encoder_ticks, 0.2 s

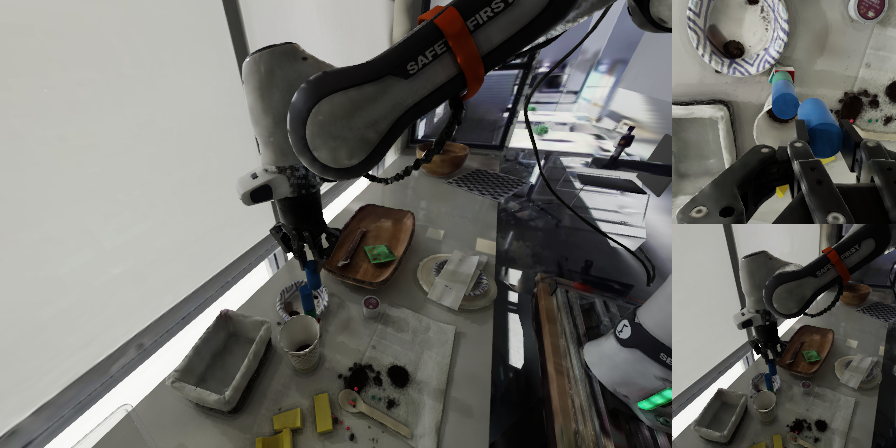R joints -1 19 22 -103 -8 119 -79, 593 207 256, -3 0 -100, -98 -21 3, 29. Camera 362 467 579, 45 -70 -56, -86 -51 -6
2035,2265,2304,881,1958,3402,1153,29

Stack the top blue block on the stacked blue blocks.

2046,2297,2296,900,1935,3433,1178,0
